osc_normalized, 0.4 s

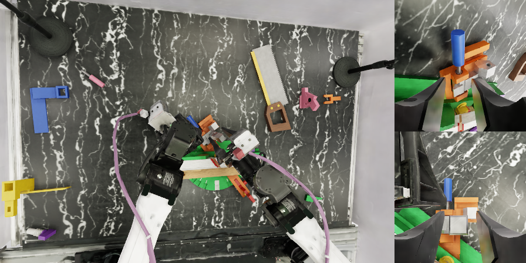R 411 11 122, 70 55 -46, 62 -79 0, 42. L 411 73 60, 45 -33 -83, 52 -66 55, 33. Camera 458 179 723, -6 -18 -98, 2 -98 18

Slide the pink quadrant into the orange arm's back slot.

[-0.053, -0.040, 0.045, 0.007, -0.004, 0.001, 0.07, 0.010, 0.001, 0.009, 0.001, -0.008, -0.001, 0.26]
